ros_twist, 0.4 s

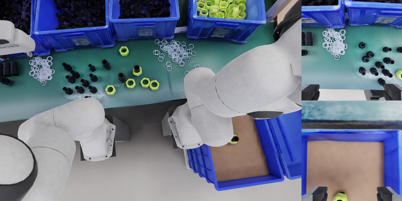R -10 -529 70, 0 0 -100, 1 -100 0, 62. L 280 425 303, -1 0 -100, 2 -100 0, 78. Camera -81 -36 865, 22 -3 -97, -12 -99 0

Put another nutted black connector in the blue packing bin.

right_twist: {linear: {x: -0.001, y: 0.000, z: 0.002}, angular: {x: 0.00, y: 0.00, z: 0.00}}
right_gripper: {position: 0.064}
left_twist: {linear: {x: 0.000, y: 0.000, z: 0.000}, angular: {x: 0.00, y: 0.00, z: 0.00}}
left_gripper: {position: 0.078}
